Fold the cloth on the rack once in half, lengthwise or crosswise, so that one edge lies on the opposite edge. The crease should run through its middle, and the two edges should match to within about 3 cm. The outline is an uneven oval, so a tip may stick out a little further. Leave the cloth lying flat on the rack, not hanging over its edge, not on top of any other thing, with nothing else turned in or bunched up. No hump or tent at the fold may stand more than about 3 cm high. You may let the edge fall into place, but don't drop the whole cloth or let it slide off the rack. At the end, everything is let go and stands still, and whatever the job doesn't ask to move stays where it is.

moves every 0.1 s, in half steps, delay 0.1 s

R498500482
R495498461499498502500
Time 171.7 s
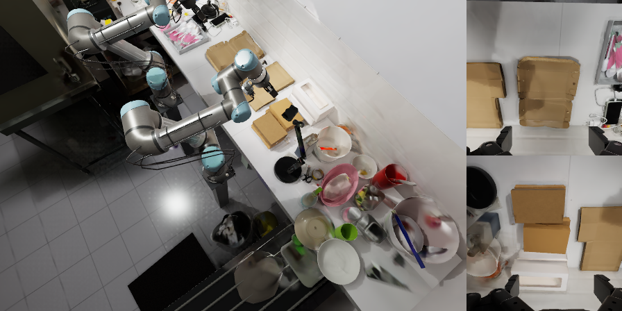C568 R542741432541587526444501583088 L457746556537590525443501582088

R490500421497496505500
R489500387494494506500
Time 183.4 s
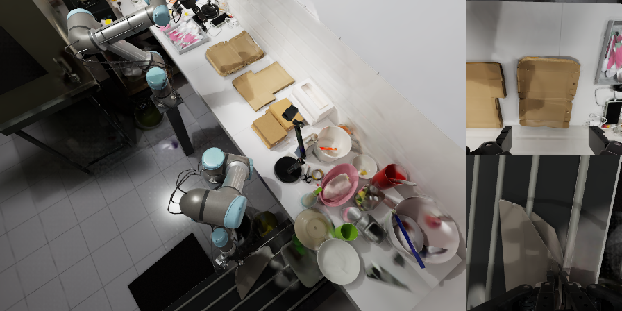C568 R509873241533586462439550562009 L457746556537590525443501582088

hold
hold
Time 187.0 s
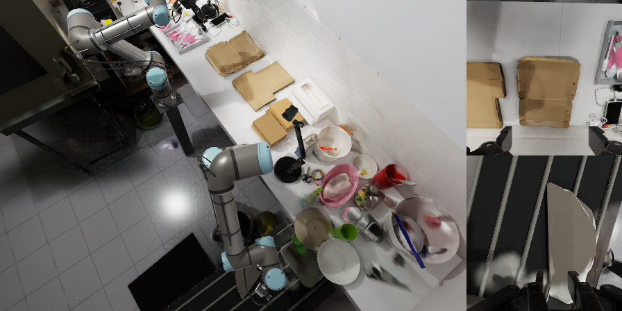C568 R538837230500600501424499565032 L457746556537590525443501582088

hold
hold
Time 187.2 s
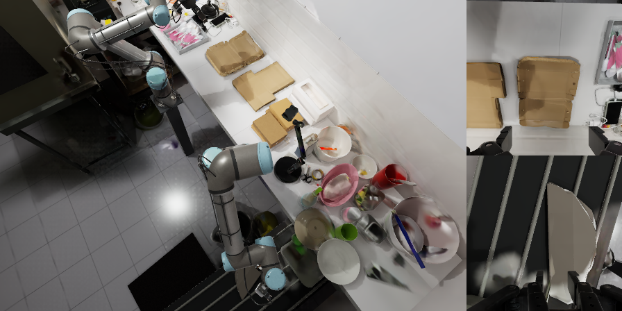C568 R538837230500600501424499565032 L457746556537590525443501582088

hold
hold
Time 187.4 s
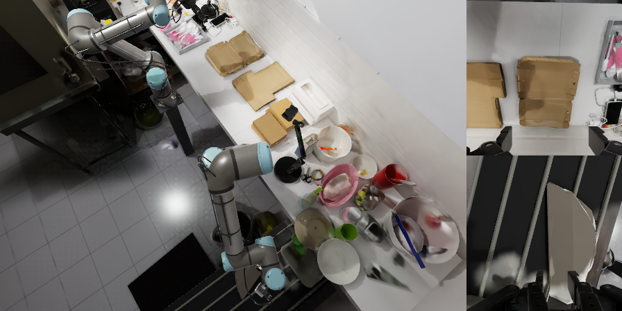C568 R538837230500600501424499565032 L457746556537590525443501582088

hold
hold
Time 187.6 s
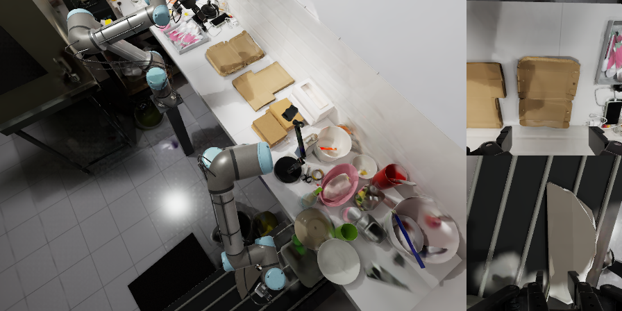C568 R538837230500600501424499565032 L457746556537590525443501582088

done
